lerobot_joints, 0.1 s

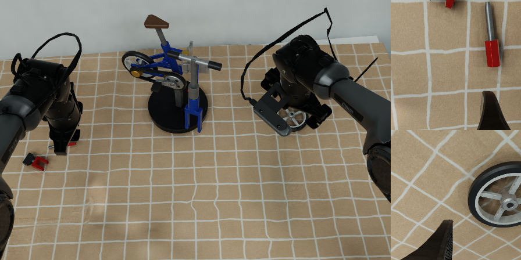R joints 15 119 -91 -18 64 -101, 427 -243 69, 15 -25 -96, 83 56 -2, 97. L joints -10 116 -90 7 61 -100, 426 232 76, 15 9 -98, 98 -11 14, 31. Camera 12 26 776, 48 -6 -88, -13 -99 0
{"right_j1.pos": 15.0, "right_j2.pos": 119.1, "right_j3.pos": -91.5, "right_j4.pos": -18.3, "right_j5.pos": 64.0, "right_j6.pos": -100.6, "right_grip.pos": 97, "left_j1.pos": -10.1, "left_j2.pos": 115.8, "left_j3.pos": -89.9, "left_j4.pos": 7.2, "left_j5.pos": 60.8, "left_j6.pos": -100.1, "left_grip.pos": 31}

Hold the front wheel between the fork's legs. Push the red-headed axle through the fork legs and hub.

{"right_j1.pos": 14.8, "right_j2.pos": 119.2, "right_j3.pos": -91.5, "right_j4.pos": -17.1, "right_j5.pos": 62.9, "right_j6.pos": -101.2, "right_grip.pos": 98, "left_j1.pos": -8.1, "left_j2.pos": 117.3, "left_j3.pos": -90.7, "left_j4.pos": 7.3, "left_j5.pos": 60.5, "left_j6.pos": -104.8, "left_grip.pos": 32}
